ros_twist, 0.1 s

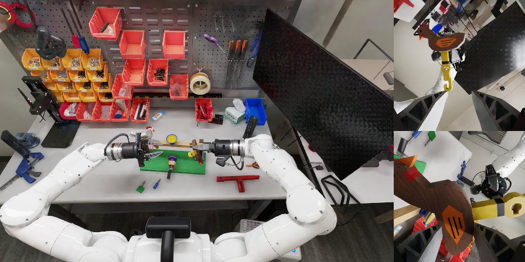R 437 -80 284, 15 96 -25, -46 30 84, 34. L 394 73 325, 4 -99 13, 71 12 70, 28. Camera -81 -61 1046, 62 -2 -78, 0 -100 3

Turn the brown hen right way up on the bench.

right_twist: {linear: {x: -0.003, y: 0.118, z: 0.077}, angular: {x: 0.61, y: -0.09, z: 0.10}}
right_gripper: {position: 0.000}
left_twist: {linear: {x: -0.014, y: -0.113, z: 0.032}, angular: {x: -0.05, y: 0.10, z: -0.19}}
left_gripper: {position: 0.027}
